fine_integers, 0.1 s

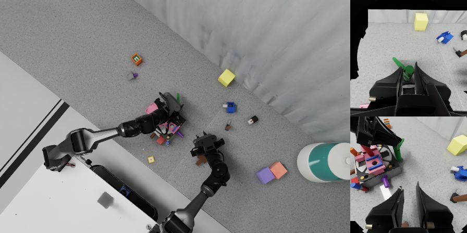R 469 -174 87, 39 65 -65, 86 -51 1, 23. L 507 -13 99, 72 -12 -69, -15 -99 1, 23. Camera 274 -165 1503, 13 9 -99, 61 -79 1
46913,-17371,8671,-21970,-12518,-10222,2275,50719,-1305,9853,28144,-2093,12099,2258

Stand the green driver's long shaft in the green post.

46909,-17394,8656,-21968,-12523,-10224,2300,50720,-1304,9853,28137,-2098,12110,4430
